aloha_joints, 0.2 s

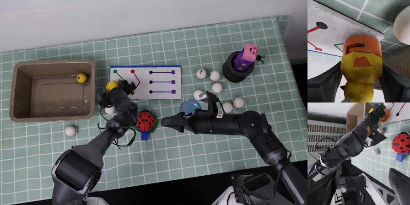R joints 16 70 -43 69 53 -17, 231 -63 246, 21 85 -49, 1 -50 -86, 77. L joints -39 118 -69 65 41 66, 420 121 58, 65 26 -72, -39 92 -2, 58. Camera 123 6 1002, 22 -3 -97, -14 -99 0
[-0.682, 2.056, -1.198, 1.131, 0.722, 1.153, 0.58, 0.278, 1.226, -0.753, 1.209, 0.929, -0.288, 0.77]

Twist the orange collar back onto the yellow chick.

[-0.689, 2.098, -1.286, 1.072, 0.736, 1.214, 0.47, 0.278, 1.226, -0.753, 1.209, 0.929, -0.288, 0.77]
